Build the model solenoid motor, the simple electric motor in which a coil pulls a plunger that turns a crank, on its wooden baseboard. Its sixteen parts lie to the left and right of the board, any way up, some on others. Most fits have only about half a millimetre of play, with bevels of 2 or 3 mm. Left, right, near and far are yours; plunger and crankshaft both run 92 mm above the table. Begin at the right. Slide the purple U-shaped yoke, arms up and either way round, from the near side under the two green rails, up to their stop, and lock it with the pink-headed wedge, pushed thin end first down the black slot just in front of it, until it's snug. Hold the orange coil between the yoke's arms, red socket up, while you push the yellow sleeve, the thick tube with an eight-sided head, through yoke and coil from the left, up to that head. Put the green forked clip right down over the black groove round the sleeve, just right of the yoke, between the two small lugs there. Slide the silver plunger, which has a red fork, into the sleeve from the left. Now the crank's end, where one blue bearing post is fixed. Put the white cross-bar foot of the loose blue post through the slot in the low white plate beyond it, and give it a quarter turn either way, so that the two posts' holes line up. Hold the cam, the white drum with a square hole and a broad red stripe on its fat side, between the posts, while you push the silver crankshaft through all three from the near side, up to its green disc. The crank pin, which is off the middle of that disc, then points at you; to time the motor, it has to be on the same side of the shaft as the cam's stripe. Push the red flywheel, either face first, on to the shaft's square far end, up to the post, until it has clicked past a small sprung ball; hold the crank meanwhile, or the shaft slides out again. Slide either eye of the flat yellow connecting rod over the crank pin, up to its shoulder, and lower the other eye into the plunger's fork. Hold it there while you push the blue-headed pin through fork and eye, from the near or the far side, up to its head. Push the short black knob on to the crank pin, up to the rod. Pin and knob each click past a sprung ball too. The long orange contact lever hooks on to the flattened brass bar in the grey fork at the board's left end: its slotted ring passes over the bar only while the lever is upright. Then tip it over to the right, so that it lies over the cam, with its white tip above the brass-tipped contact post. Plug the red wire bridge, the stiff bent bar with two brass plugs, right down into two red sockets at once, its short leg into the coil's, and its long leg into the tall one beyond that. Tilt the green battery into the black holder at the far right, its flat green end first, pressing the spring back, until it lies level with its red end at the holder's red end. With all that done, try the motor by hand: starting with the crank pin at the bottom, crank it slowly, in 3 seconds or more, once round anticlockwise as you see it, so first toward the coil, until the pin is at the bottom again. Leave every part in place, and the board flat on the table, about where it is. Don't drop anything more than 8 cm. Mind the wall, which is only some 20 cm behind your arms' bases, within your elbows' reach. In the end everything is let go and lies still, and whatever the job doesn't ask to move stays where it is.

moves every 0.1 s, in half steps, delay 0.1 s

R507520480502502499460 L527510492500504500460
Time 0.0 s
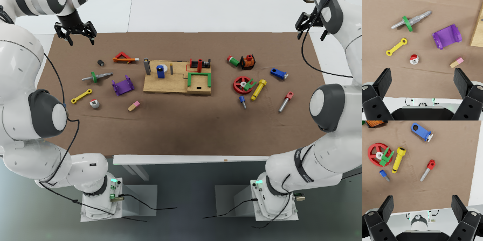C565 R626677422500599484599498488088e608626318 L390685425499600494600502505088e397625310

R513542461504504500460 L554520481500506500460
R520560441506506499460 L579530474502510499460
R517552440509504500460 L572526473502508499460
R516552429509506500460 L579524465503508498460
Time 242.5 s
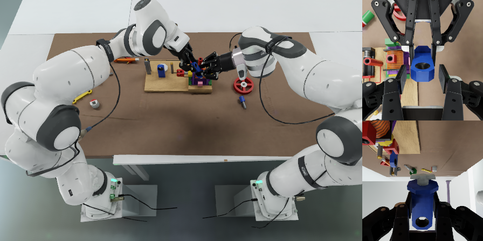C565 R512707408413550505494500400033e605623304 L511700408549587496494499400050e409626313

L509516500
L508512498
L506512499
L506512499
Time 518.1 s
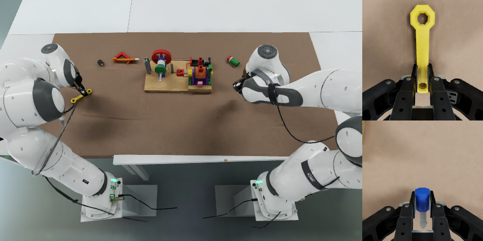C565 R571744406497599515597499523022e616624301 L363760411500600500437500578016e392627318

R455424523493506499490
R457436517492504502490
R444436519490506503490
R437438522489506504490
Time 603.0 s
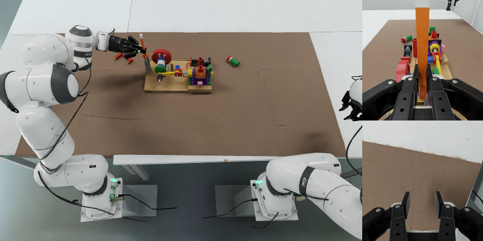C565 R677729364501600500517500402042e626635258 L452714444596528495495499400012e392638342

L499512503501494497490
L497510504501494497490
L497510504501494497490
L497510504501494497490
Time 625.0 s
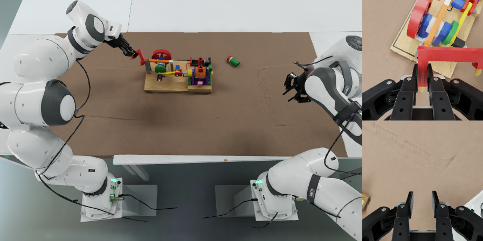C565 R608710376485598510555517418032e634642251 L439719442551586509540486409014e399628321

R425472517506476506500 L549466445506512483490
R423472518506476506500 L552466441508514482490
R419474520506474506500 L557464438509514479490
R410472523507472508500 L567460431510518476490
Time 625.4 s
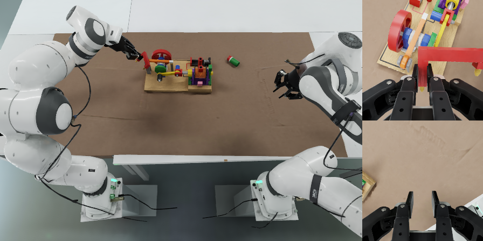C565 R597706378480597511563522425032e637642253 L447715435559580509532487406014e399626315

R425478521503476505500 L556466441508514482490
R421478523503476505500 L557466438508516482490
R416478526502476503500 L561466436509518479490
R406478532503474505500 L568464433509520475490
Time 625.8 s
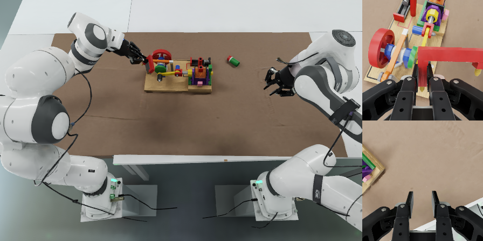C565 R585702379474596513569528433032e640642256 L455712427567574507523489403014e399625309

R423484529501478502500 L554470445507516480490
R419486531501476502500 L551472448509516479490
R415484532501474502500 L553472447510518476490
R402480534504472503500 L558472445510520474490
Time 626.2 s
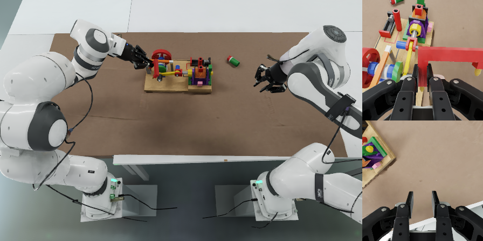C565 R574699381469594513575532442032e641639262 L463710419574567504513492401014e399624305

R418486530503478501500 L545476454507516480490
R416486531503476501500 L541478459509516479490
R412486531502474503500 L540478461510516476490
R401484532503472505500 L544478460509520472490
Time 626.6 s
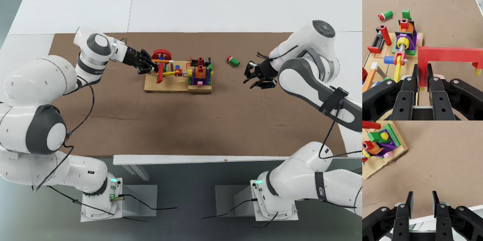C565 R563696383465593512579536451032e641636268 L470709413580559500503495400014e399624303

R416488531502476503500 L534482467508516477490
R414490530503476501500 L522482481503510485490
R407490531504474503500 L512482493501504490490
R397486532505472504500 L509480500501502493490
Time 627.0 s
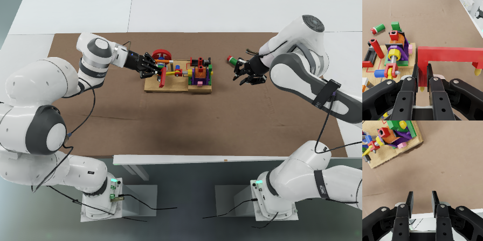C565 R552693385461591511583540461032e639633275 L474709408585553495495499400014e399624303

R414490530504476503500 L509480500501500493490
R412492531504474503500 L509482500501500493490
R406492532504472503500 L507484501
R395490533505470504500 L503488501
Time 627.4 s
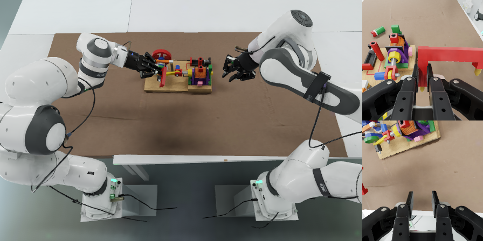C565 R540690387457590509585544472032e636630281 L475708408586551495495499400014e399624303

R412496531504476503500 L501492502
R408498533504476503500 L501494502
R404498533504476503500 L501496502
R393494534505474504500
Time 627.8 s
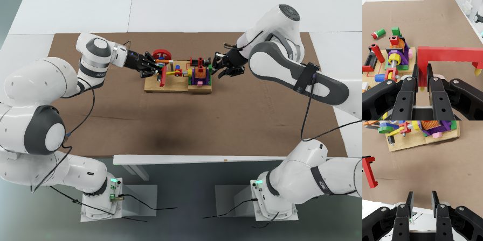C565 R529687389453588507586548483032e632627288 L475707408587550495495500400014e398624303

R409498530504478503500
R406500532503484501500
R401502532502488499500
R390500532502490499500
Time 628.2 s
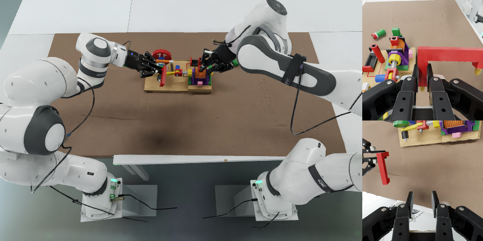C565 R517684391450586504586551491032e626625295 L475706408587550496495500400014e398624303

R406504529501492497500
R400506530501494497500
R396508531500494496500
R390508529500496496500
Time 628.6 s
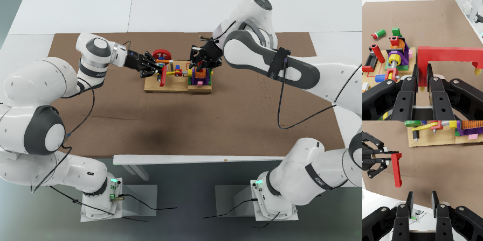C565 R506683393449586503585551493032e618624300 L475706408587550496495500400014e398624303

R387514527502496495500
R391522526
R405526523
R421534519
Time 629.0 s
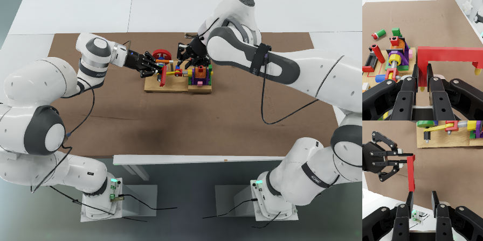C565 R494682396449586503586551495032e609623304 L475706408587550496495500400014e398624303

R437538514
R447540511
R454538507
R457536505
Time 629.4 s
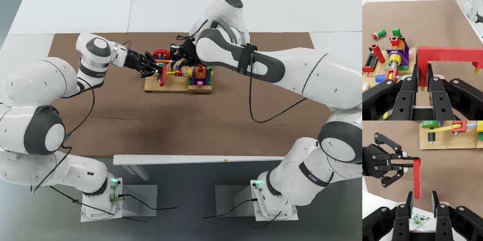C565 R489685397450586503586550495032e603624307 L475706408587550496495500400014e398624303

R459534505
R461534504
R461536504
R463536503
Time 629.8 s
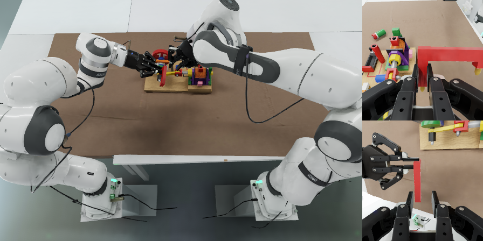C565 R487688398450586504586550495032e601624308 L475706408587550496495500400014e398624303

R464532502
R469528501
R470524500
R473522501
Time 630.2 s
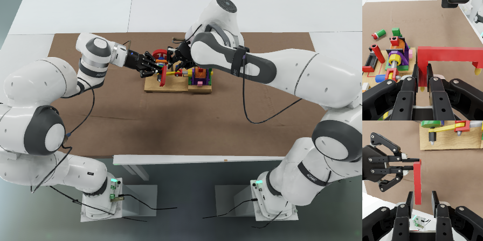C565 R486689398450586504586550494032e600624308 L475706408587550496495500400014e398624303

R473520501
R476518502
R481514504
R489506504
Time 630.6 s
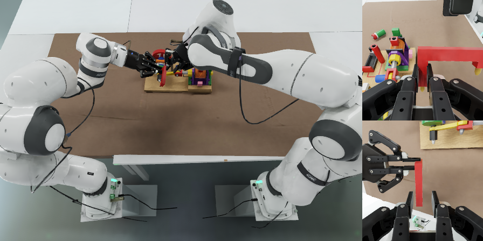C565 R484691397450587503586550495032e598624309 L475706408587550495495500400014e398624303

R497500504
R501494502
R504494500
R505496497
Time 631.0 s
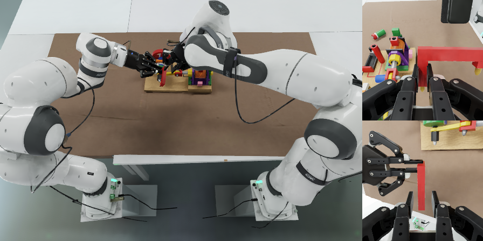C565 R482692398451587503587549495032e596625310 L475706408587550495495500400014e398624303

R507498496
R507500496
R507500496
R507500496
R507500496
R507500496
R507500496
R506500494
R506500494
R504498495
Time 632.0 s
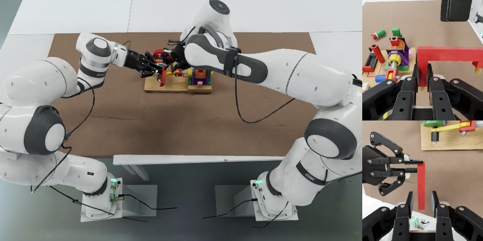C565 R482692398451587503587549495032e596625310 L475706408587550496495500400014e398624303

R503500496
hold
hold
hold
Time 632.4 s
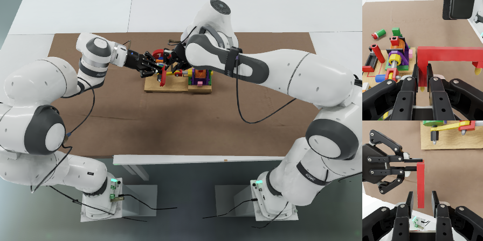C565 R482692398451587503587550495032e597624309 L475706408587550496495500400014e399624303

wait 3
R489514501
R479528500
R478530501
R473534506
R470536512
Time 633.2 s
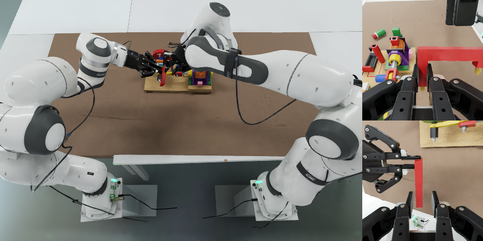C565 R482694396450587502587550495032e597624309 L475706408587550496495500400014e399624303

R469536515
R472530516
R474528515
R473524513
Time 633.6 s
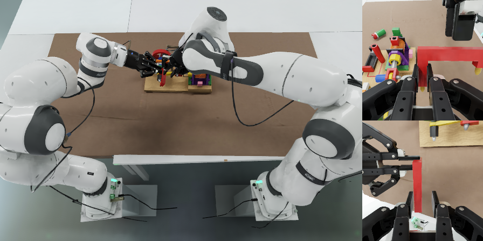C565 R480698396451587502587549495032e595625310 L475706408587550496495500400014e399624303

R473524513
R473526513
R473526513
R475524512
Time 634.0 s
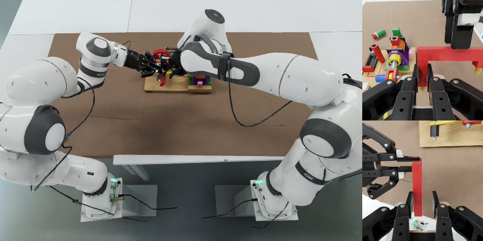C565 R479700397450587502587550495032e593625311 L475706408587550496495500400014e399624303

R477518513
R479514512
R481510511
R482508512
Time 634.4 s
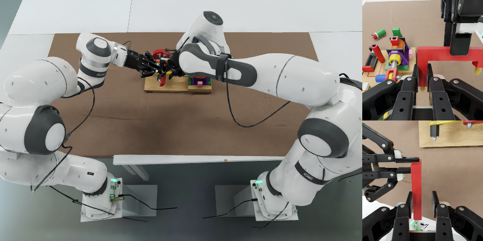C565 R478701397451587502587549495032e592625311 L475706408587550496495500400014e399624303

R482508512
R483508510
R486506508
R490502506
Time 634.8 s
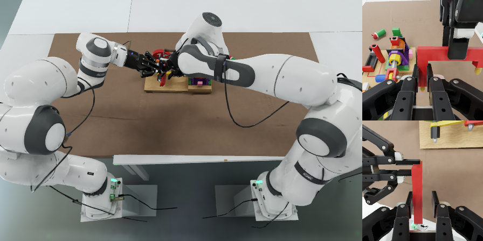C565 R477702397450587503587550495032e592626311 L475706408587550496495500400014e399624303

R493496504
R497494504
R501494502
R503498498
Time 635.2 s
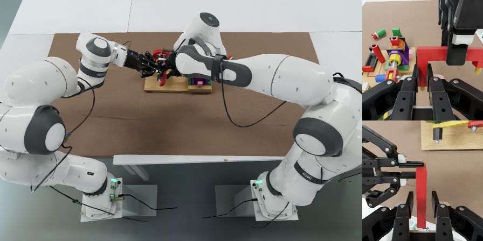C565 R475702398450587503587550495032e590626312 L475706408587550496495500400014e399624303

R503500498
R505502497
R505502497
R505502497
R504502495
R503502496
R503500496
hold
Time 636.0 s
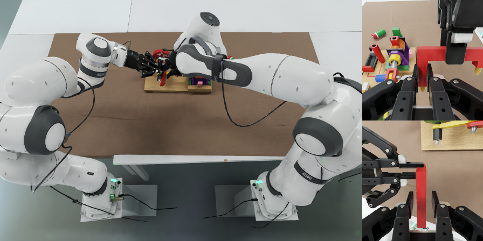C565 R476702398451587503587550495032e590626312 L475706408587550496495500400014e399624303

hold
hold
R501500497500500500468
R501500497500500500468
R501500497500500500471
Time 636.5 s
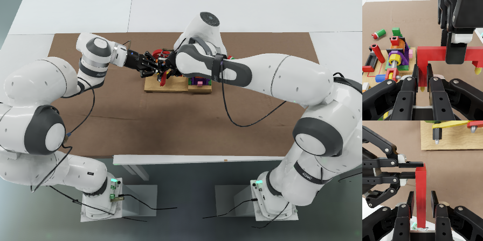C565 R476702398451587503587550495022e590626312 L475706408587550496495500400014e399624303

R502500499500500500485
R502500499500500500485
R502500499500500500485
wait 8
L500498500500500500514
L500498500500500500514
